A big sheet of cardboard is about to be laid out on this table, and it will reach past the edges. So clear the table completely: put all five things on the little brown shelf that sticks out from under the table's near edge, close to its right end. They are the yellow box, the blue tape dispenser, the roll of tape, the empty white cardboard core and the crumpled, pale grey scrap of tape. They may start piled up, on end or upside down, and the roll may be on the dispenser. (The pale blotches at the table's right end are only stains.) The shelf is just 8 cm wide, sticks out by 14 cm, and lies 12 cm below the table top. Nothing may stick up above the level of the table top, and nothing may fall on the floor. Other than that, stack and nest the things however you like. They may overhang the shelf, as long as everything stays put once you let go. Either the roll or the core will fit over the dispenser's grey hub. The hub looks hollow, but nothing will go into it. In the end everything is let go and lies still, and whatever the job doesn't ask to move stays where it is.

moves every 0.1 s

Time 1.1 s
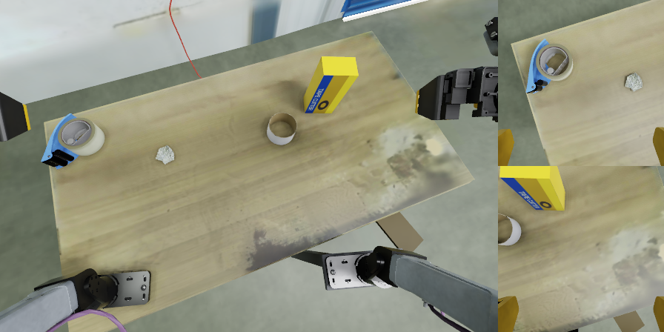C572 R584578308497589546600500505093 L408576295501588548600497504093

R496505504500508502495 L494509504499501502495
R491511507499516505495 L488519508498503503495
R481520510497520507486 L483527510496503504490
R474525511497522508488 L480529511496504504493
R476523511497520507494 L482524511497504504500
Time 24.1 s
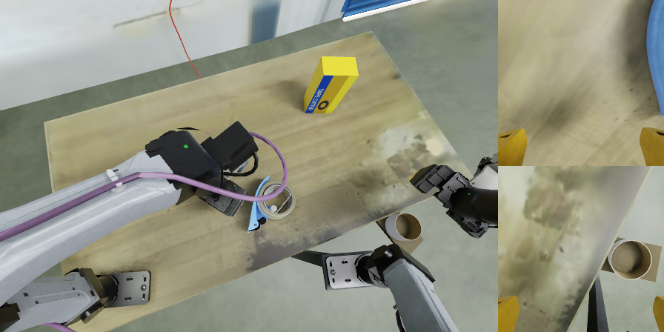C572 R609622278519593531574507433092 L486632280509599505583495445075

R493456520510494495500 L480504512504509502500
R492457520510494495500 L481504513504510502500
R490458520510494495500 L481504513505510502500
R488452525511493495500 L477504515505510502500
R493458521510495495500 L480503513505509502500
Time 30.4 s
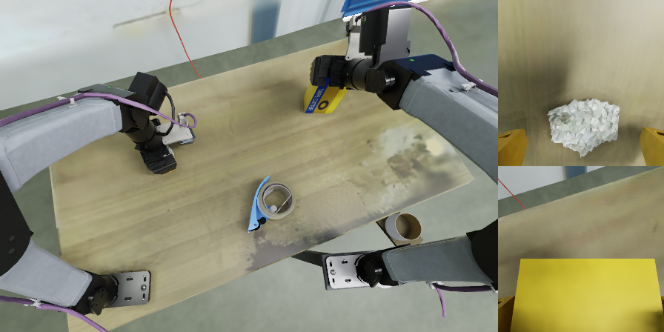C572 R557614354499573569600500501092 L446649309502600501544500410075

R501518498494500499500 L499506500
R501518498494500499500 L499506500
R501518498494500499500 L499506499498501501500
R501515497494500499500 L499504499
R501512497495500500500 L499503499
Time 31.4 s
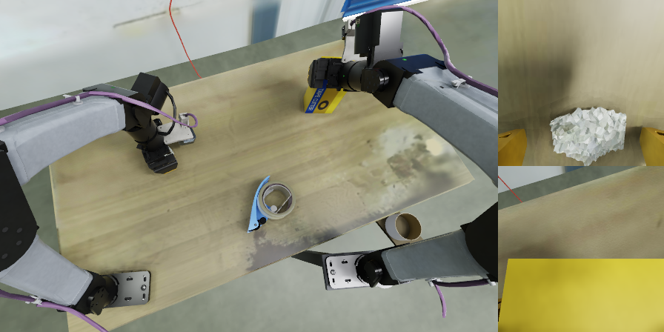C572 R557618354499575566600500501092 L446650310502600500544499410075

R500508495496500500500 L499501497
R500506496 L499501497
R500505497 L499501497
R500503498 L499501497
R499502499 L499501497
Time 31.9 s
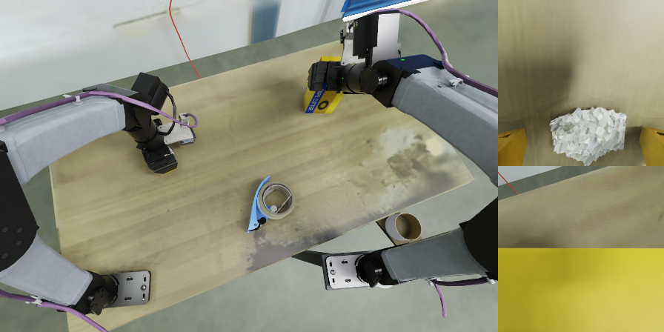C572 R558619353500577564600499501093 L446650310502600500544499410075

L499501497
L499501497
L499501497
R500501499500500500460 L499501496498499500460
R500502498499500500460 L499501494498499500460
R501497497498500500460 L498496493497499500460
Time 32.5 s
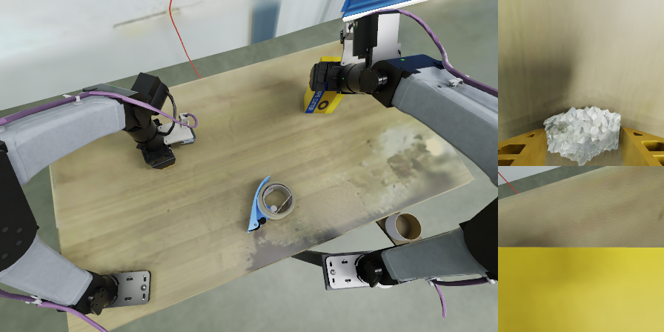C572 R558619353500577564600499501083 L446650310501600500544499410046

R501492496498500500460 L498490492497499501460
R500483496498500500460 L498481494498499501460
R499474497 L499472498499498500460
R501467496501502504490 L507465501502498499490
R503465492501505507490 L515461503505497498490
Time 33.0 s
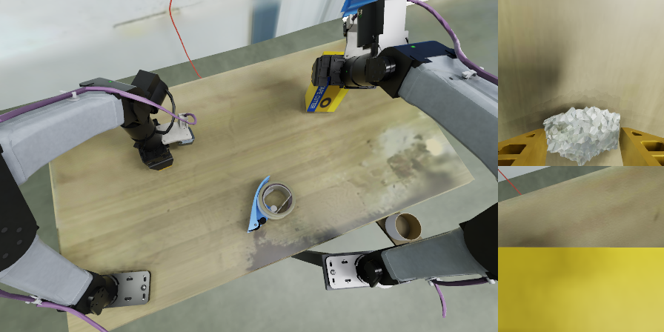C572 R557615352500579561600500501083 L446647308500600495544495410046

R511474478499509512490 L524468497505497498490
R519477467498513516490 L533474493505497498490
R519479471500512513490 L529479494505497499490
R520487466498513514490 L529482494505497498490
R518496463496514515490 L529483494505496498490
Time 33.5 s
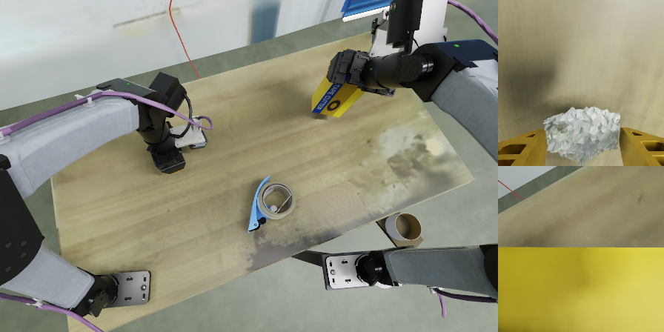C572 R564609344497580560598513487083 L455645304499600494543495410046

R515501466496511513490 L525483496505496498490
R518498464496513514490 L530484494505496498490
R518495463497513516490 L532485494505496497490
R514496468497511514490 L527485496505496497490
R516496465497512514490 L529486496504496497490
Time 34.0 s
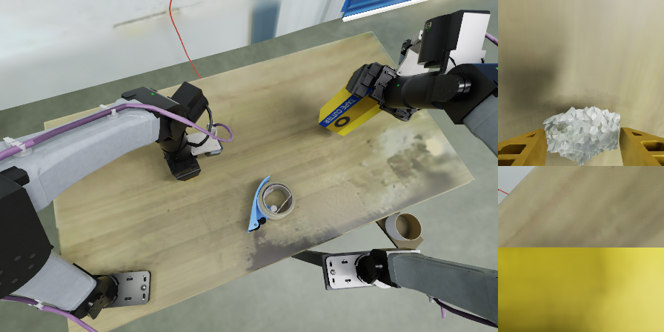C572 R572609333494582556591527470083 L464645300499600495543496410046

R515498463496512516490 L532487496504495497490
R512500466496510514490 L528487498504496497490
R514499464496511514490 L531490494503497498490
R514499462496512516490 L532493492502496499490
R509501466496509514490 L527494494502496499490
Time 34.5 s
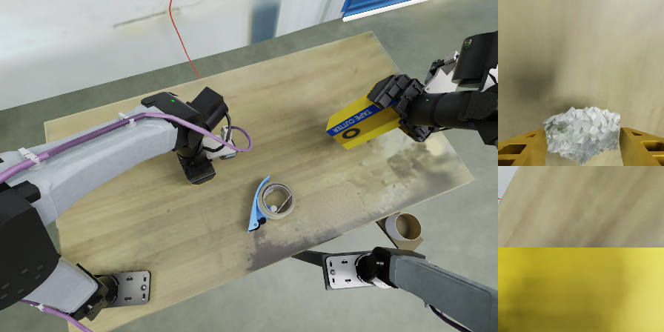C572 R580608322490584554580539454083 L474643297500600497543497410046

R513500463495511515490 L530497492501496499490
R511501461495511516490 L530498491501496499490
R506502466496508514490 L526497494501496499490
R509502463495509515490 L530497491501497499490
R509501461495510516490 L531497491501496499490
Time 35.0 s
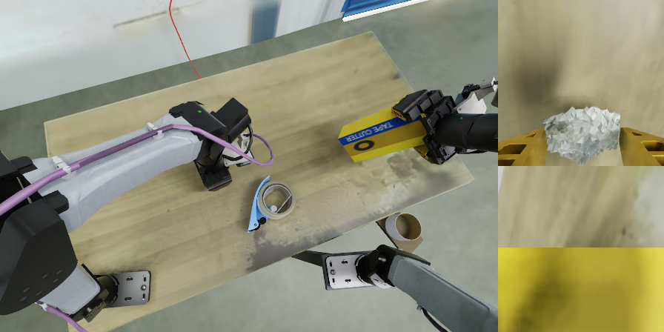C572 R588608311486584552565548441083 L484644293500600497543498410045

R505502467496507514490 L526497493501496499490
R506502463495509515490 L527497492501497499490
R505502461495508516490 L528497492501498498490
R501502466496506514490 L524497494
R504502464496507514490 L517497496
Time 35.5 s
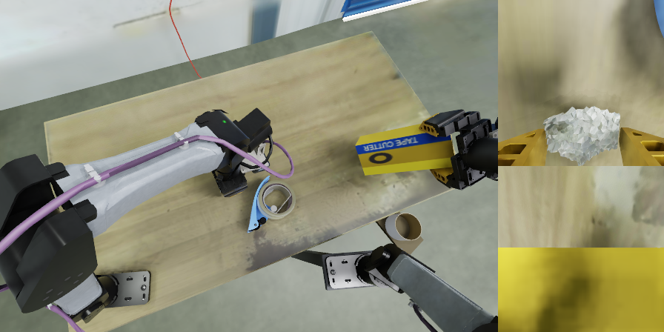C572 R597608300482585550545552427083 L492644290500600498542498409045

R504501462497507516490 L510496499501497499490
R500500468498505514490 L508495501501497499490
R503500467497506514490 L507495501501497499490
R502499467497506516490 L507496501
R500498472498505514490 L506497500
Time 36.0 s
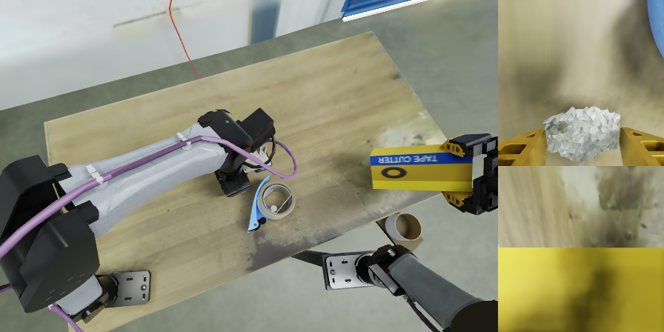C572 R605609288478584549524554419083 L494644290501600498544498410045

R505496471498507514490 L504498499
R505493471499507515490
R503493476499506514490
R505497474499508514490
R504499473499508515490
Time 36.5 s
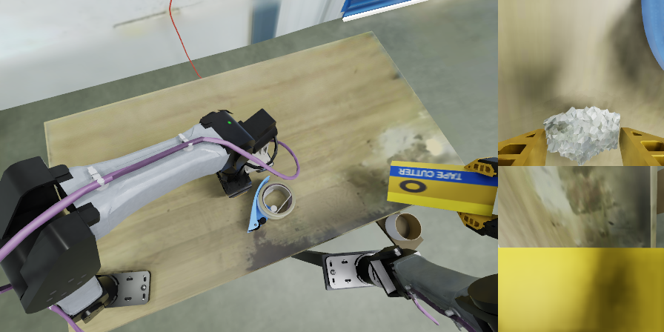C572 R613610277474583549505552415083 L494643290501600498545498411045

R502498477499507514490
R505502476499508514490
R505505475499508515490
R504506476499508514490
R506511474498509515490
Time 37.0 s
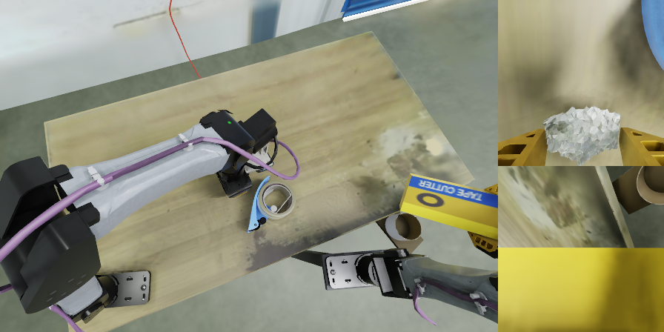C572 R622615267471581552483549414083 L494643290501600498545498411045

R504514474497509515490
R504516474497509515490
R505519473496509516490
R506521473496509515490
R507522474497509515490
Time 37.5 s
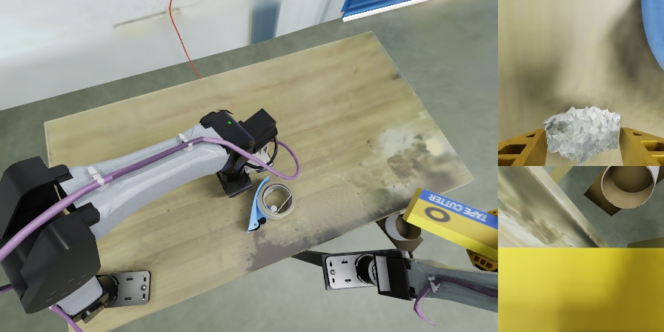C572 R628624257466577553462541417083 L494643290501600498545498411045

R508524473497510514490
R509524473496511515490
R509523474496510515490
R509523474496511516490
R508523473496512517490
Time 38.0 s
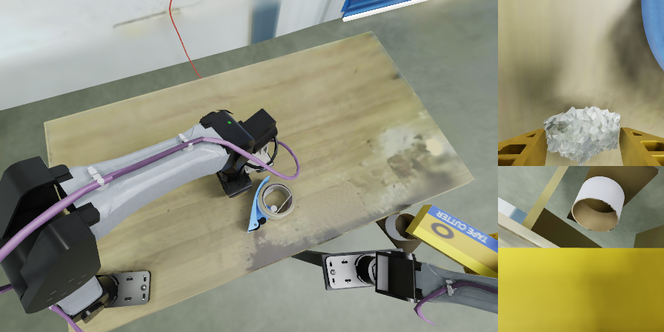C572 R636636246463574556445531422083 L494643290501600498545498411045

R506522475496512517490
R506522475496512518490
R506521475496513519490
R505520476497512519490
R503518478498512519490
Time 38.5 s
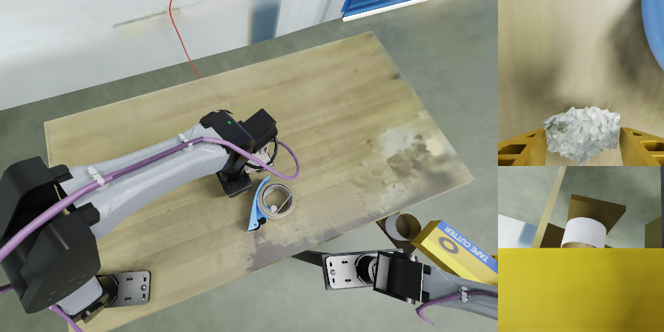C572 R644649235462572558430519431083 L494643290501600498545498411045

R501515481498510518490
R498511485499509517490
R495506489500507516490
R491502492501506516490
R489499495501505515490
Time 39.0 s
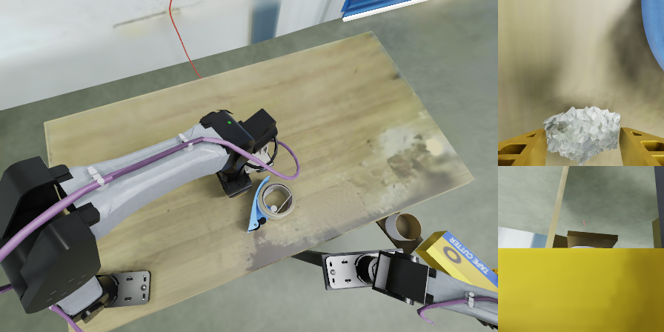C572 R650657227464572559422512438083 L494643290501600498545498411045

R487497497502504515490
R485495499502503515490
R485494499503503514490
R483494500503503515490
R483493500503503515490
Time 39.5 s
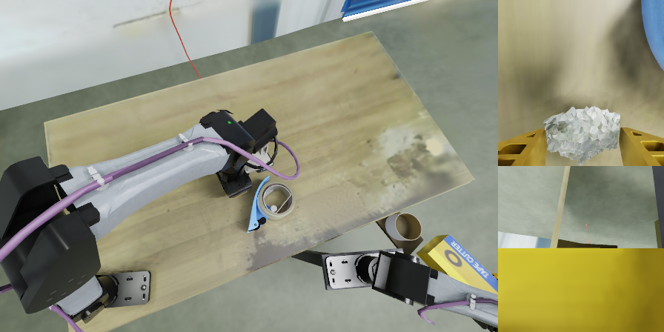C572 R652660225464572560420509441083 L494643290501600498545498411045

R483492501503503515490
R481490503504502514490
R480488505504501514490
R479487505504501514490
R479487505504501514490
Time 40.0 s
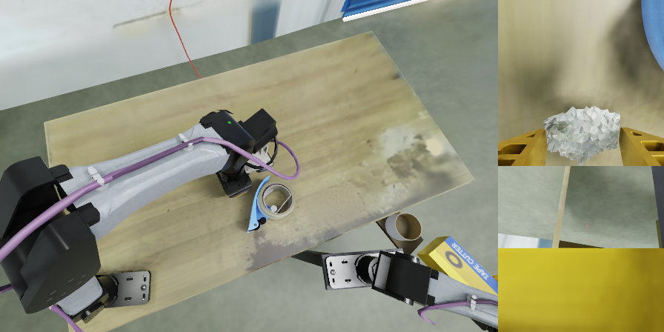C572 R653661224464572560419508442083 L494643290501600498545498411045

R479488506504501513490
R481488505504500512490
R484489505504500510490
R487491505503500509490
R490493504502500506490
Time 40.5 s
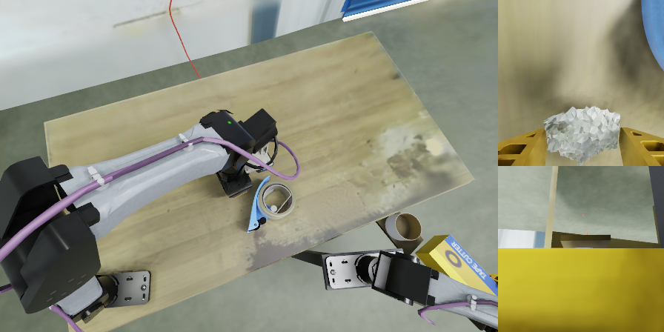C572 R649659225458567562418502443083 L494643290501600498545498411045

R494495503501500503490
R497497502
R498498501
hold
hold
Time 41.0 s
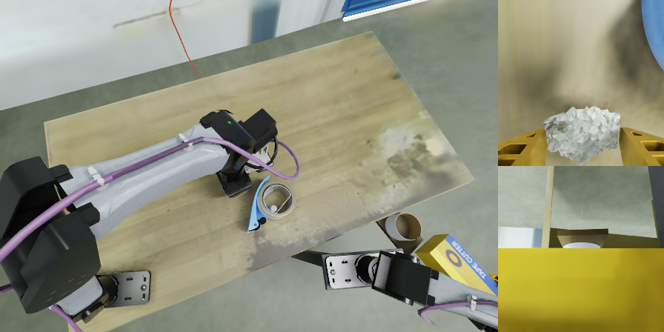C572 R648658225457565562418501443083 L494643290501600498545498411045

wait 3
R502499499
R502499499
R503510500 L501507501
R504521501500501498490 L502514502500500499490
R504532502 L502518502
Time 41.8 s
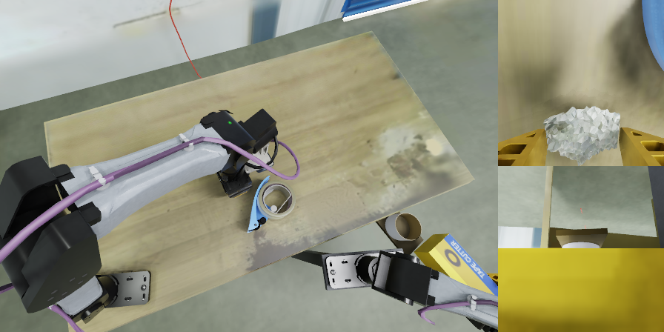C572 R647659225457565562418501443083 L495644290501600499545498411045

R503541503 L501521501
R501543505 L498522499
R502540507501501499490 L496522497
R499530512 L496518497
R497522516501502497490 L497514497
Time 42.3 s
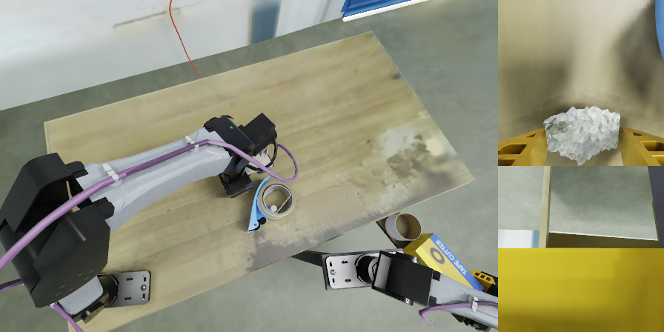C572 R645670227456564563418499443083 L495648291502600499545498411045

R493516522501502497490 L497512497
R496511525501502496490 L497511497
R502506525500501494490 L497509497
R506502523499501492490 L499505499
R507500521499502491490 L500502499
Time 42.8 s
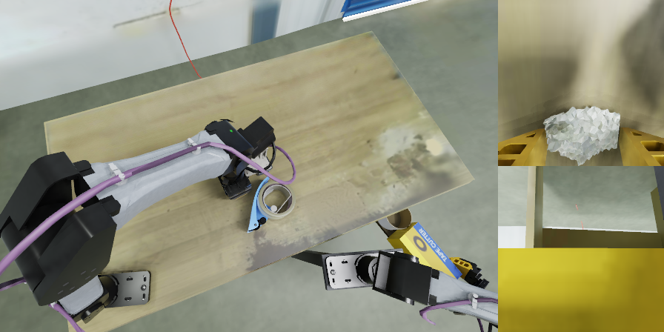C572 R637673235453561563418496443083 L495651290502600499545498411045

R506500519500502492490
R506501517500502493490
R508502515500502493490
R509503514500502493490
R510502512501502493490
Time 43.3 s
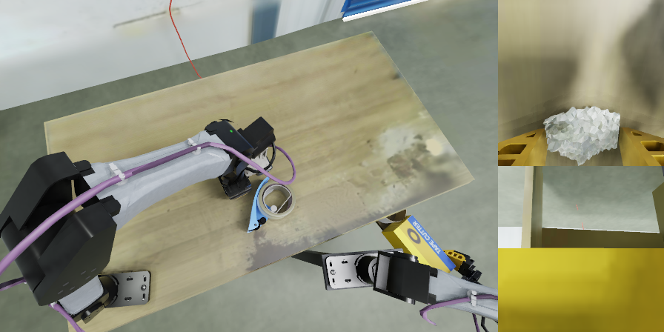C572 R634673239453562563418496443083 L495651290502600499545498411045

R509502511501502493490
R508502511501501494490
R508501511501501494490
R510501510501501494490
R511500508501501493490
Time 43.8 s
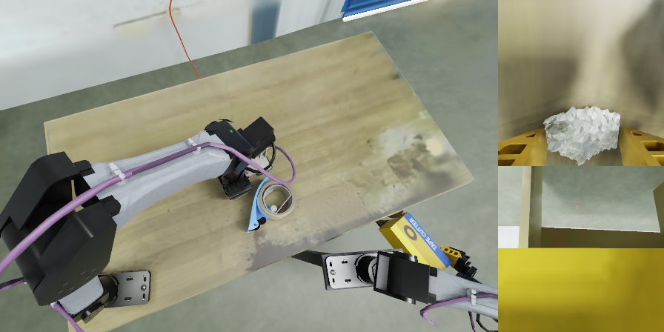C572 R633673241453562563418496443083 L495651290502600499545498411045

R512500506501501493490
R512500506501501494490
R512500505501501494490
R512500505501501494490
R511499504500501494490
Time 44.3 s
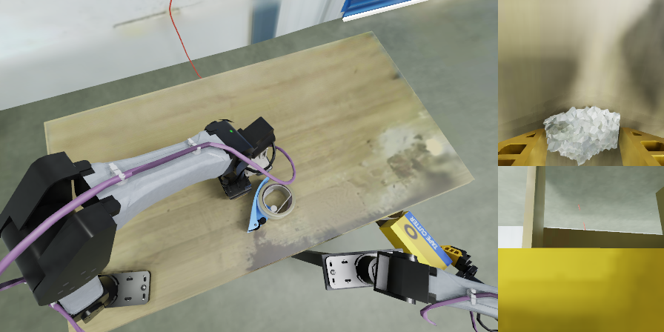C572 R634673242455563564418499443083 L495651290502600499545498411045

R509499503500501496490
R505500502
hold
hold
hold
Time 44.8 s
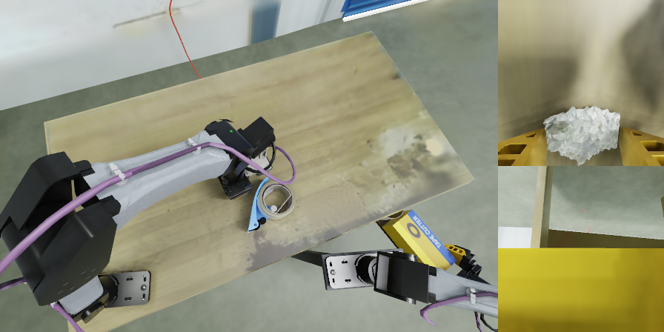C572 R636673243458564564417501444083 L495651290502600499545498411045

hold
hold
R499501499500500500514 L499500500500500501526
R499501500500500500511 L499500500500500501526
R499501500500500500510 L499500500500500501523
hold
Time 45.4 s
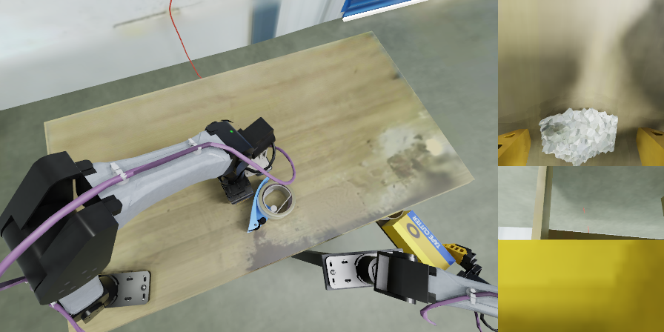C572 R636673243458564564417501444092 L494651290501600499545498411070

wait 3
R500496498500500499500 L500493500500500499500
R502490495499501497500 L500488500501500498500
R504479491498503494500 L500481499503500496500
R506468488497504491500 L500474499504500495500
R509463485497503490500 L493464498505498494500
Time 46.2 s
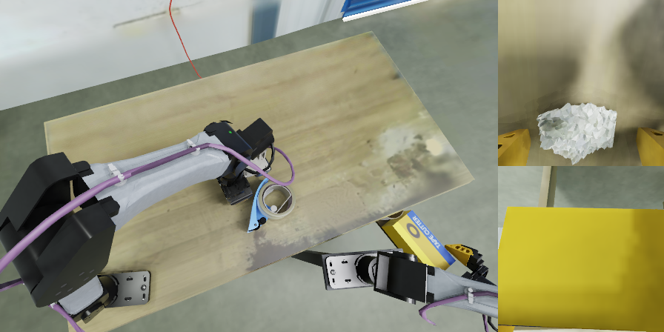C572 R637667242463568563417505445092 L494650289501600499545498411070

R510463483498503492500 L489454500506496493500
R503466488500499495500 L480453499505493494500
R498467493501496497500 L471458500503489496500
R489468506502489496500 L465467498501488498500
R481468516502485494500 L465472496500488499500
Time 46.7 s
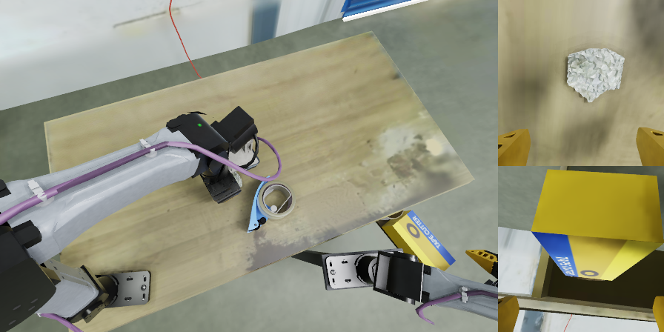C572 R639657240469571563418513444092 L485640289505600502550499414070

R477472519502484495500 L472475496500489499500
R470474525502482496493 L474474496501489499500
R470476525502481496493 L474474497501489498500
R471478523502482496500 L474475496501489499500
R472477523502482496500 L472474496501488499500
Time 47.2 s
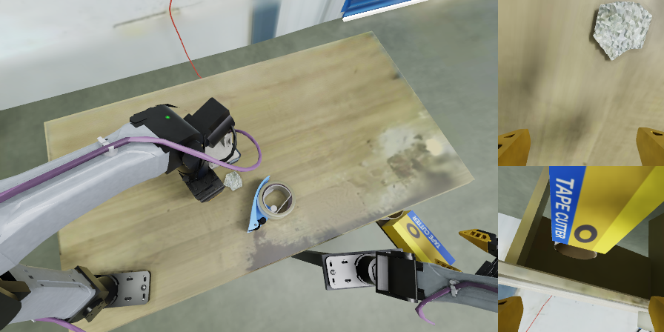C572 R629647251462573557433520429086 L476635289504600501559499419070

R472477524502482496500 L472474495501488499500
R473478522502483496500 L473476494500489499500
R472477524502483496494 L472475495500489499500
R471476525503483496494 L471475494500489499500
R473478523503484497500 L473477494501489499500
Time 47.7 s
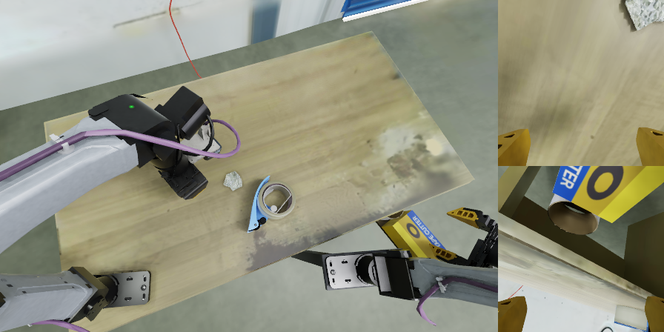C572 R620640261455575548452525416081 L466629289503600500567499426070

R473477525503484496500 L472476492501489499500
R473477526503484495500 L471476492500489499500
R474479524503485496500 L473477493500489499500
R472481524503485496493 L472477492500489499500
R470485524502486496493 L471476491500489499500
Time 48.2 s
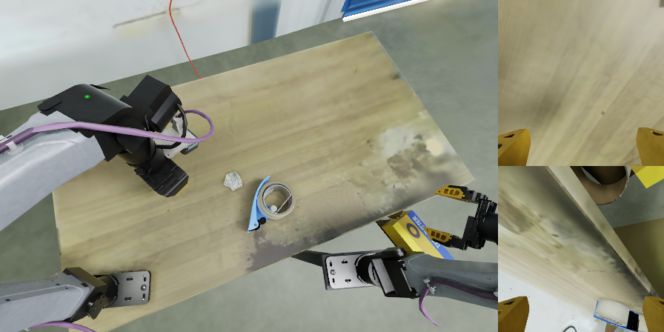C572 R610633271452578540476532408076 L456625288502600499575498434070

R472488520502488497500 L475477492501491499500
R470491519502488496500 L474477492501491499500
R468494517502488496500 L474477492501491499500
R468497516502489495500 L476477492501492499500
R469498517503488494493 L475475493502492499500
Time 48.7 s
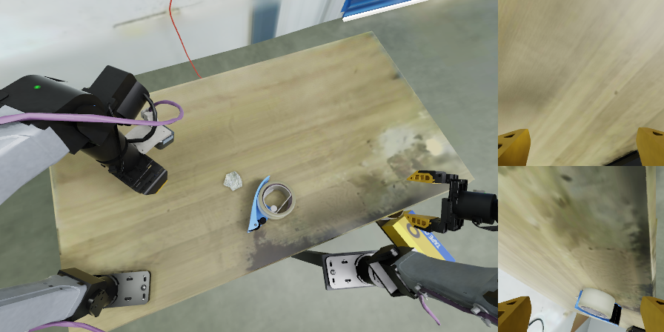C572 R595630278448580530497533406073 L446621287501600497583497444070

R470500518504488492493 L475474494502492499500
R473501518504489492500 L476473495503493499500
R472500517504489492500 L477472498504493499500
R471500518505489492500 L478470500505493499500
R473501517505490492500 L480471500506493499500
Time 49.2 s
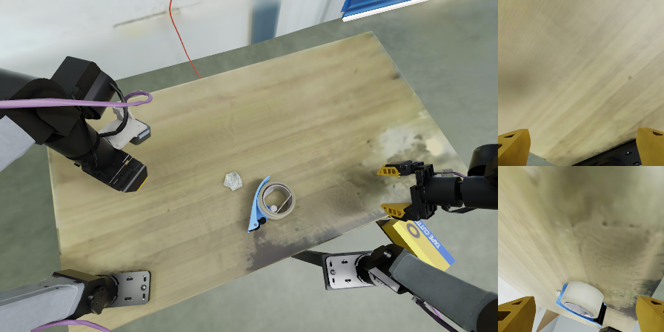C572 R580629282448583520520535408068 L437617286501600495588497453070

R471501515505489492493 L487475499506496499500
R471501514505489491493 L493479498506498499500
R473501514505490491500 L497482498505500499500
R472501511505489490500 L498483499505499499500
R472502510506489489500 L498482500506499499500
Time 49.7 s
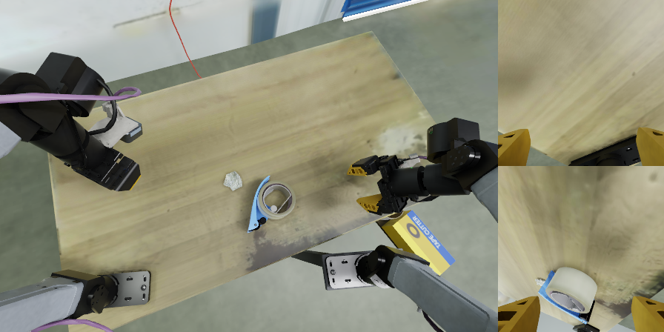C572 R563629283450586511541535416061 L435615286501600495589497455070

R474502509506490490500 L498482500506499499500
R474502506507490490500 L498485500505499499500
R472501505508490490500 L499491500503499499500
R473501504508490491500 L500498500
R472500503509490491500
